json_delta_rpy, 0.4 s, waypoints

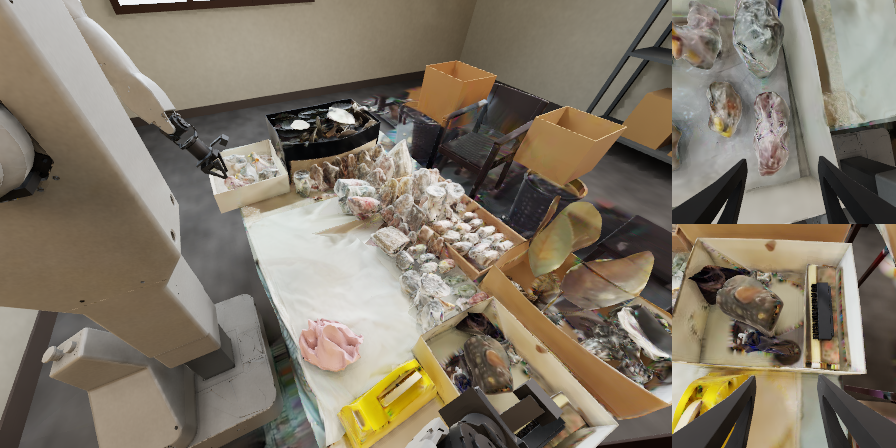R 554 -554 192, 66 4 -75, 7 -100 0, 49. L 245 414 136, 48 -20 -86, -13 -98 15, 57. Camera 298 -517 721, 28 64 -72, 92 -40 0

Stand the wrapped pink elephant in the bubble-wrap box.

{"right": {"position": {"x": 1.0, "y": 0.2, "z": -0.7}, "rotation": {"roll": 0.1, "pitch": -0.1, "yaw": 0.1}}, "left": {"position": {"x": -3.2, "y": 19.1, "z": 55.4}, "rotation": {"roll": 4.5, "pitch": -0.3, "yaw": 2.9}, "grip": 0.65}}
